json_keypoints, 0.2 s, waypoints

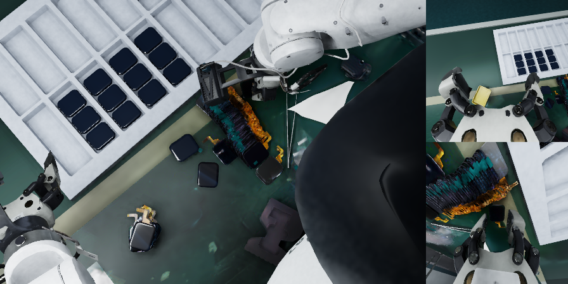R 375 -171 15, 8 16 -98, 89 -46 0, 43. L 458 247 219, 82 -11 -56, -14 -99 -1, 120. Camera 171 104 1068, 16 -14 -98, -65 -76 0
{"right": {"points": [365.9, -189.8, 133.0, 347.1, -156.8, 15.0, 403.0, -185.4, 14.8]}, "left": {"points": [359.9, 260.3, 286.9, 448.4, 177.8, 218.5, 467.7, 316.6, 219.8]}}

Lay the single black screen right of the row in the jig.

{"right": {"points": [365.2, -188.4, 128.2, 347.1, -155.4, 10.0, 402.9, -184.5, 10.1]}}
